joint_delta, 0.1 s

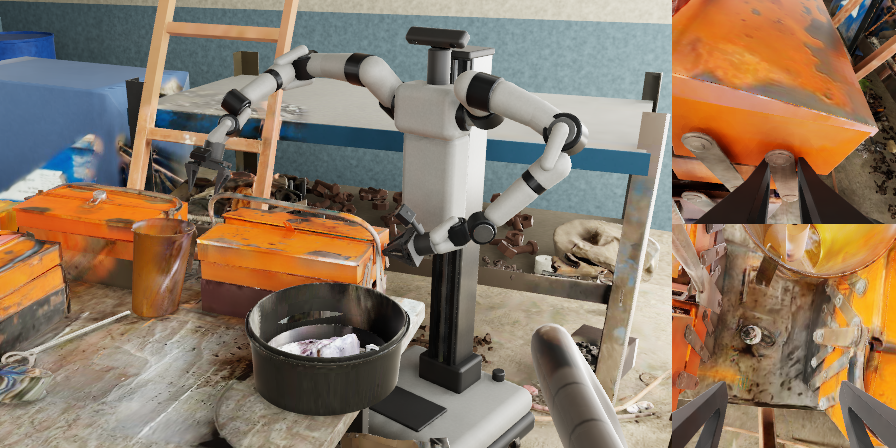R joints -42 88 -39 -108 51 47 -25, 449 -426 264, 41 4 -91, 48 -86 18, 68. L joints -36 76 -86 -118 42 -22 -24, 262 58 166, 20 -92 -35, -92 -29 25, 17. Camera 1678 1152 887, -70 -63 -34, -67 75 0

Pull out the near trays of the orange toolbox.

R496506500500520503515501 L500516458462386464572483
